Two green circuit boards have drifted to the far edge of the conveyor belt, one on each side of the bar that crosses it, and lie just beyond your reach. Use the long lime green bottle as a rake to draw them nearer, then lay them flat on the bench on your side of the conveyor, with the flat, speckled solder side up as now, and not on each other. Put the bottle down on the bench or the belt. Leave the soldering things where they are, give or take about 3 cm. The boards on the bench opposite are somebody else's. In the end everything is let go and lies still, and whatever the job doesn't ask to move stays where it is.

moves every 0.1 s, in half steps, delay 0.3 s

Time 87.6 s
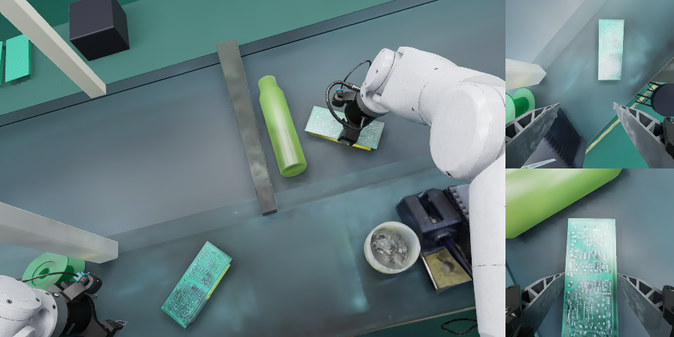C566 R520710358468594512536500593072e550596295 L400674251505600507583500444082e395549198

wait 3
R495460495
R494422490
R493388488
R490380476
R483414458
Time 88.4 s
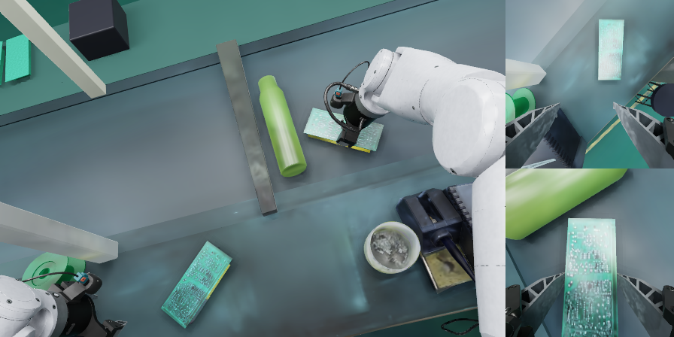C566 R519707356469594511535501594072e551592294 L400674251505600507583500444082e395549198

R479448448e534436474
R478468436e534452476
R482474460
R482482460
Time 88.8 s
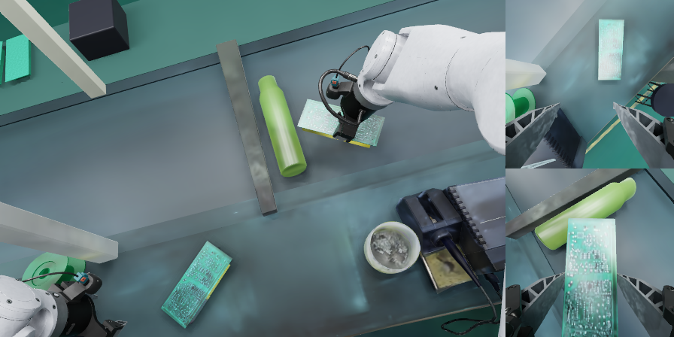C566 R516689349469594512535499594072e555573290 L400674251505600507583500444082e395549198

R480492447
R473494432
R482492453
R482492453
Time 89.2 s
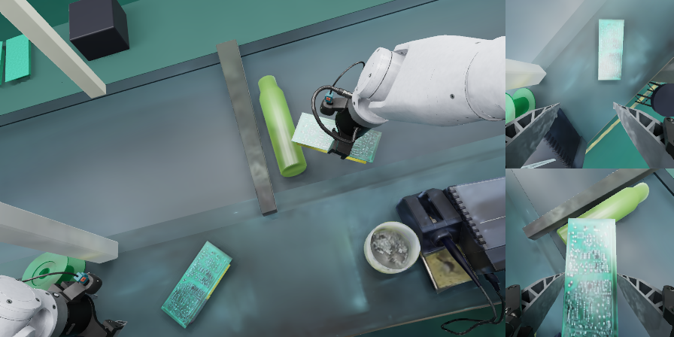C566 R512686338469594513536499593072e559567287 L400674251505600507583500444082e395549198

R478494444
R472496430e520488489
R480494453e519496493
R480494453
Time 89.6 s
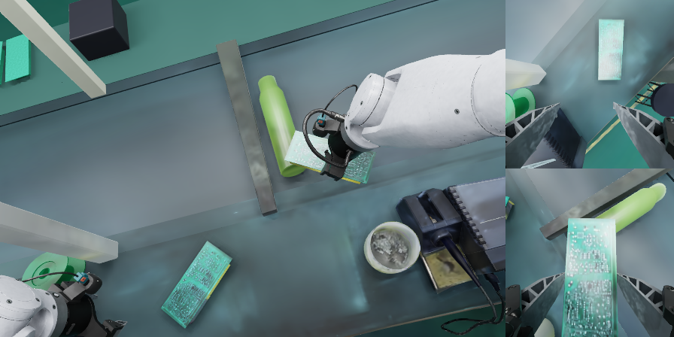C566 R508686327469594513536499593072e560563285 L400674251505600507583500444082e395549198

R478494444
R472496430
R480496453
R480496453
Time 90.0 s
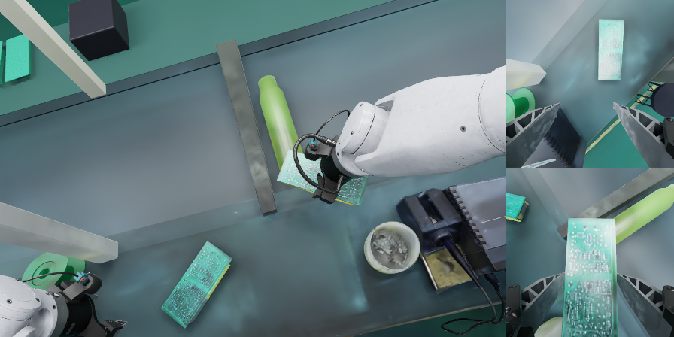C566 R504686316469594513536499593072e562561283 L400674251505600507583500444082e395549198

R476494445
R470496429e504502501
R479496450e506506502
R481506449
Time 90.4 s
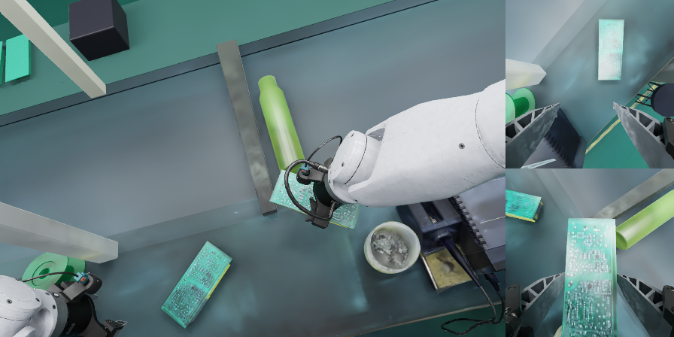C566 R500686304469594513536499593072e561560283 L400674251505600507583500444082e395549198

R478514444
R472520428
R481514449
R489534464
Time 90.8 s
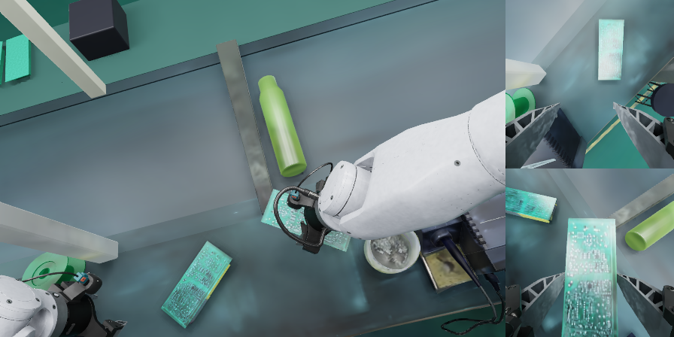C566 R495686294469594513536499593072e560561284 L400674251505600507583500444082e395549198

R489554474
R492560469e479562530
R492546475e488552522
R494538484
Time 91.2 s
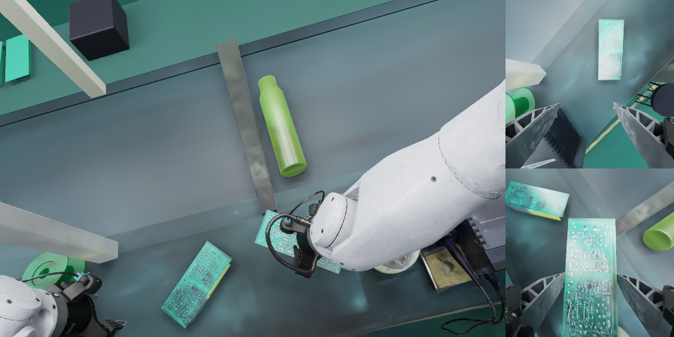C566 R491691285468594513536499593072e555566287 L400674251505600507583500444082e395549198

R496534493
R499530496
R501526496
R499520498
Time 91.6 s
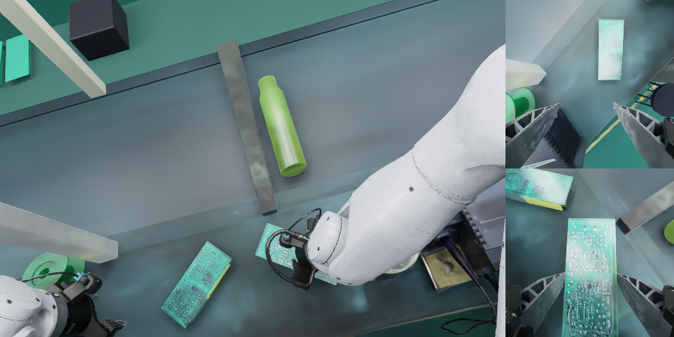C566 R490701281468594512536500593072e552576292 L400674251505600507583500444082e395549198

R499516498
R500514500
R500514500
R500514500
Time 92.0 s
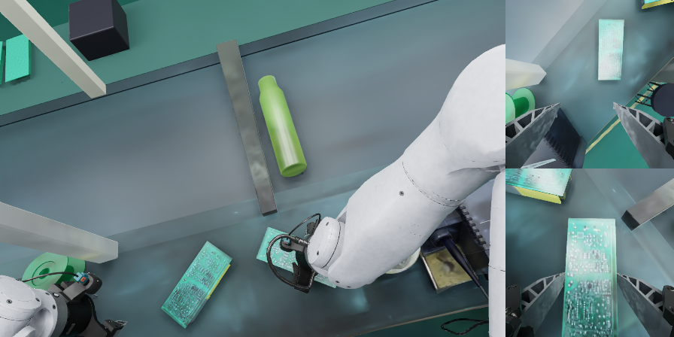C566 R490705280469594512536500593072e550580293 L400674251505600507583500444082e395549198

R500512500
R500508500
hold
hold
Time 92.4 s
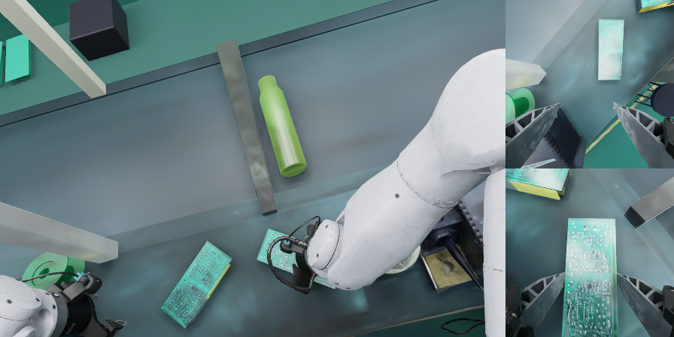C566 R490708279468594512536500593072e548582293 L400674251505600507583500444082e395549198

hold
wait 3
R499498502500500500514
R499498502500500500512
R499500502500500500510
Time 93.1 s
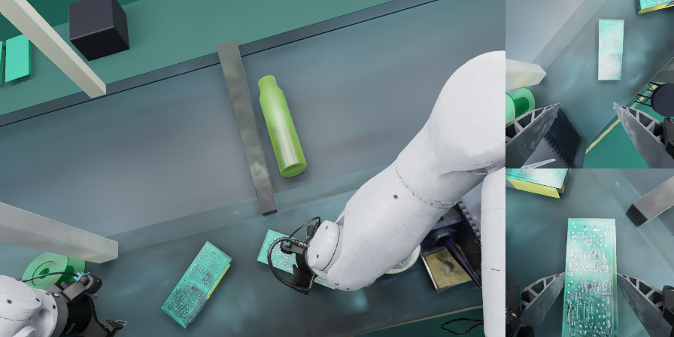C566 R490709279468594512536500593072e548583294 L400674251505600507583500444082e395549198

R500500500
hold
hold
hold
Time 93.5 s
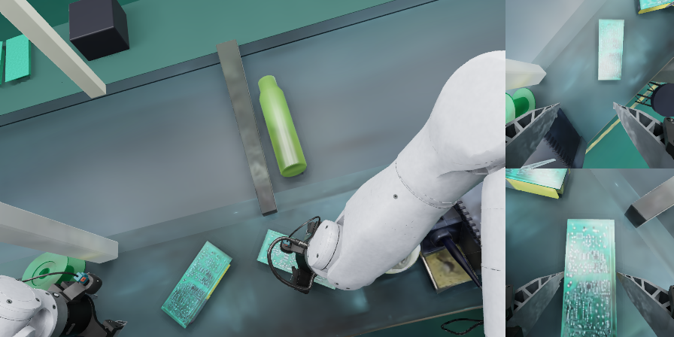C566 R490709280468594513536500593082e548582293 L400674251505600507583500444082e395549198

R505468497
R509434496
R508408500
R508396502
R507402504e566430458
R507410506e566444456
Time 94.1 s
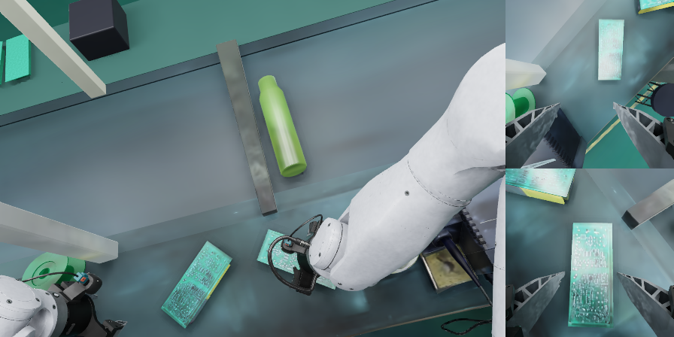C566 R491700278469594511535500593082e552576291 L400674251505600507583500444082e395549198

R501448504
R496480507
hold
hold
